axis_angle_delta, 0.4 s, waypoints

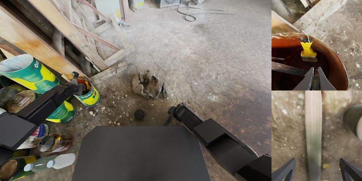R 415 -289 22, 0 -1 -100, -66 -75 1, 69. L 569 397 230, 65 -10 -76, -21 -98 -6, 7. Base. Camera 217 26 785, 50 0 -86, 0 -100 0

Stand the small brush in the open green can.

right position: 0.0 0.0 -0.1; gripper: 7.0
left position: 0.2 -0.3 -0.5; rotation: -0.71 -0.21 -0.68 0.3; gripper: 0.0
base: 0.0 0.0 0.0
